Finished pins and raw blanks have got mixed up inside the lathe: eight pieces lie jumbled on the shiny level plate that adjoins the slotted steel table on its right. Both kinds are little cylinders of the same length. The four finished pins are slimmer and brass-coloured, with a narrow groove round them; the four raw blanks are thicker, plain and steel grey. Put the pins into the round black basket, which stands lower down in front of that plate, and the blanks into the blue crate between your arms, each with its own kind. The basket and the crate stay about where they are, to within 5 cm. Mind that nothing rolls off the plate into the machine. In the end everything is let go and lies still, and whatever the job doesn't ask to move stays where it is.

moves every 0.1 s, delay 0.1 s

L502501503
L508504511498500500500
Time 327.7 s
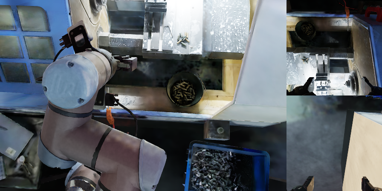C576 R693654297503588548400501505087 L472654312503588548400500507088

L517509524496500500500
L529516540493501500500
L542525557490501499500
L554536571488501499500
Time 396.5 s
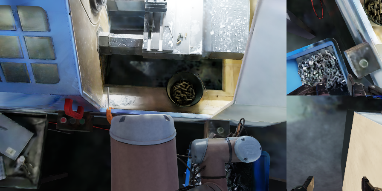C576 R693654297503588548400500505087 L566763255500600500546500589040

L411458545500465500500
L408463536500466500500
L404467530500465500500
L407472523500466500500
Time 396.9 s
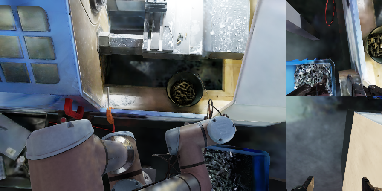C576 R693654297503588548400500505087 L545752267500600500518500598040

L418479516500471500500
L438486509500478500500
L459492505500485500500
L476496502500491500500
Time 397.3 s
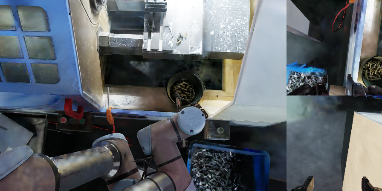C576 R693654297503588548400500505087 L523746271500600500491500600040

L488498501500495500500
L494499501
L497500500
hold
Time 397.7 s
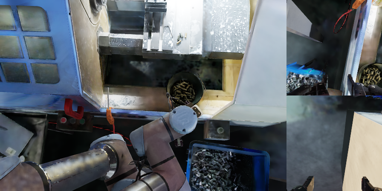C576 R693654297503588548400500505087 L521745272500600500487500599040

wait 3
L501499501
L503498503500497500500
L506496506500493500500
L510492511500488499500
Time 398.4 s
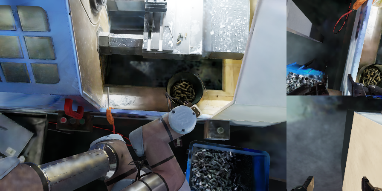C576 R693654297503588548400500505087 L520745272500600500485500599040

L515489515500482499500
L519487520500477499500
L523485526500472499500
L526483531499467499500
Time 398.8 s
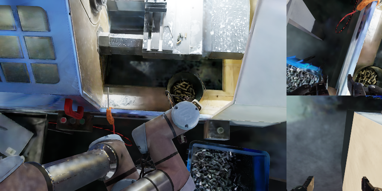C576 R693654297503588548400500505087 L523743275501600500473501596040

L529482537499462499500
L531482542499458498500
L533482548498454498500
L533483553498451498500
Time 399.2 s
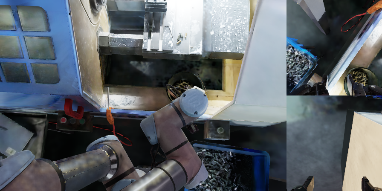C576 R693654297503588548400500505087 L529739283502600499445502584040

L534485559498448498500
L533487565498445498500
L531489570498443499500
L529492574497441499500
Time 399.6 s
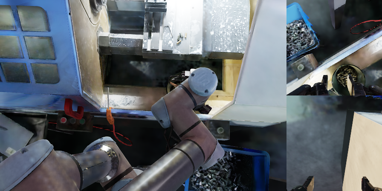C576 R693654297503588548400500505087 L538735298504600498412504548040

L526495578497440499500
L523499581497440499500
L519503583496440498500
L515506585496440498500
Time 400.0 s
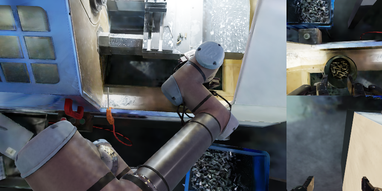C576 R693654297503588548400500505087 L543734314505600498400505506040

L511509586496440498500
L507512586496441498500
L502515585496442499500
L498518583496444499500
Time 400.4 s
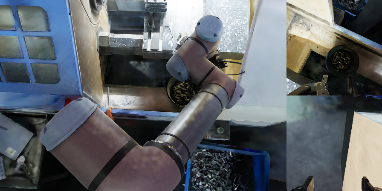C576 R693654297503588548400500505087 L546736337508600498413506452040

L494520580496446499500
L491521576496449499500
L489522572496452498500
L487522566496456498500
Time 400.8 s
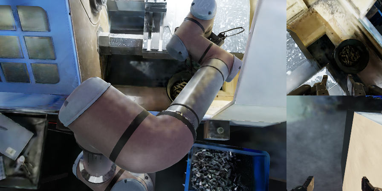C576 R693654297503588548400500505087 L545740354509600499438504421040

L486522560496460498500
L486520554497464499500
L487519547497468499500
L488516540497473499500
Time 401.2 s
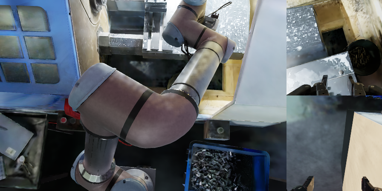C576 R693654297503588548400500505087 L541745368511599499469502405040

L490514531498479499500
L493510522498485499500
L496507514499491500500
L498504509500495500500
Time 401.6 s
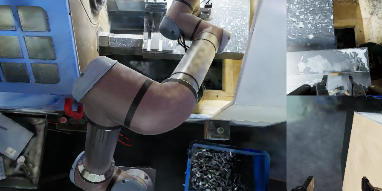C576 R693654297503588548400500505087 L538748377512599499489500401040

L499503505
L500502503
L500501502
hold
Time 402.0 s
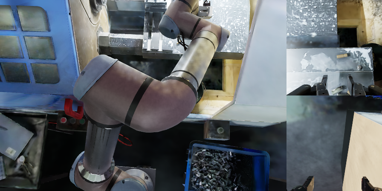C576 R693654297503588548400500505087 L538749378512599499491500400040

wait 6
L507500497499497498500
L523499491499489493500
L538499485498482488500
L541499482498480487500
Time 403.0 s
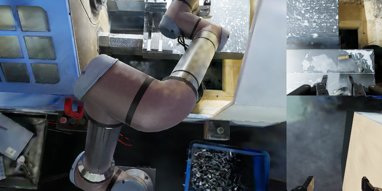C576 R693654297503588548400500505087 L540749378514599500494501400040

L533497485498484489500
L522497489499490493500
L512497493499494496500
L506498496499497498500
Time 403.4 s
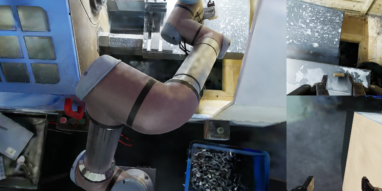C576 R693654297503588548400500505087 L549749374523597501508499400040

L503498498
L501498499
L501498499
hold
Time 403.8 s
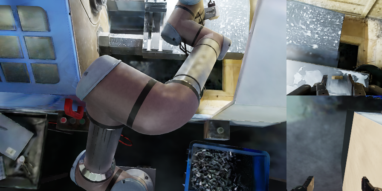C576 R693654297503588548400500505087 L549749374524597501510498401040

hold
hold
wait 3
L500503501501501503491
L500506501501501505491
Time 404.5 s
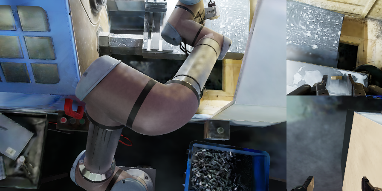C576 R693654297503588548400500505087 L549748373524597500510498401040

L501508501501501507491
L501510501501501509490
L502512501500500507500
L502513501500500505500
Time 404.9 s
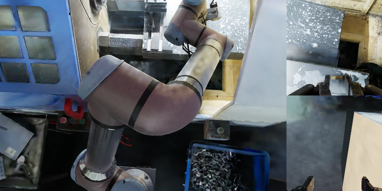C576 R693654297503588548400500505087 L550750373519598501509499400031

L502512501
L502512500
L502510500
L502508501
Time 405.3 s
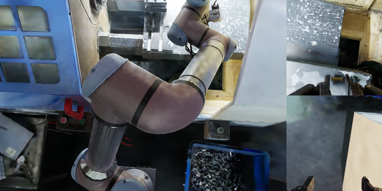C576 R693654297503588548400500505087 L550752373516599501509500400030

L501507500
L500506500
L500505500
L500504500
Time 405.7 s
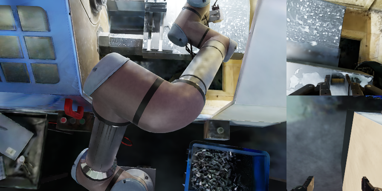C576 R693654297503588548400500505087 L550753374516599501509500400030

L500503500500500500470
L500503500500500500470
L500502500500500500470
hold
